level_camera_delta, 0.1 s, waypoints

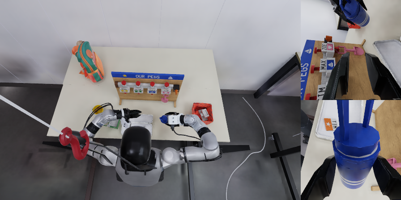R 106 931 349, -73 64 24, -3 -38 92, 50. L -56 882 364, 93 31 21, -25 92 -29, 22. Camera 1069, 1 89 46, 100 -1 0

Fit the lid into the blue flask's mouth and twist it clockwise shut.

R502508487489507521459 L500500499500500500500
